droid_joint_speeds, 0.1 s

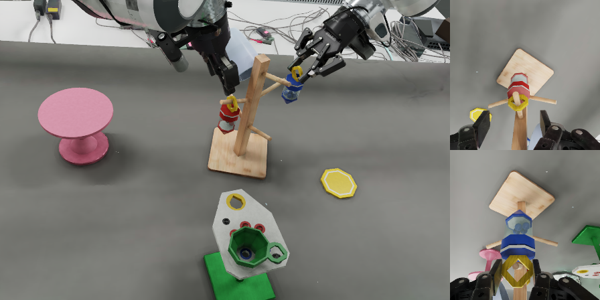R joints 51 32 -41 -92 63 99 61, 562 -146 263, -27 62 -74, -92 -40 -1, 38. L joints -31 9 -10 -112 -12 138 -146, 480 56 299, 12 -32 -94, 92 38 -1, 62. Camera -116 197 787, 63 -19 -75, -13 -98 14

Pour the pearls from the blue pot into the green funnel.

[0.00, 0.00, 0.00, 0.00, 0.00, 0.00, 0.00, 1.00, 0.00, 0.00, 0.00, 0.00, 0.00, 0.00, 0.00, 0.26]
